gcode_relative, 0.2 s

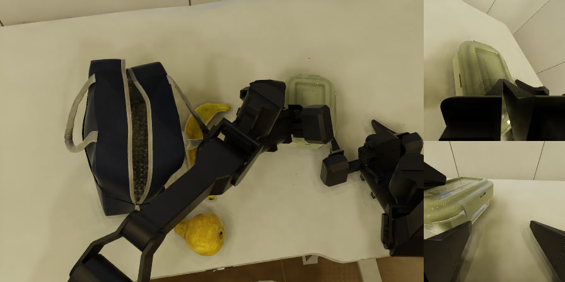R 439 -327 20, 95 15 -27, 15 -99 -1, 86. L 467 -232 75, 47 -76 -45, -44 -64 63, 0. Camera 50 1 923, 41 -6 -91, -14 -99 0

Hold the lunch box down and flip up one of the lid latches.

T1 G91 G1 X1.6 Y0.0 Z2.4 A0.0 B0.0 C0.0 S86.0
T2 G91 G1 X1.4 Y1.1 Z-0.9
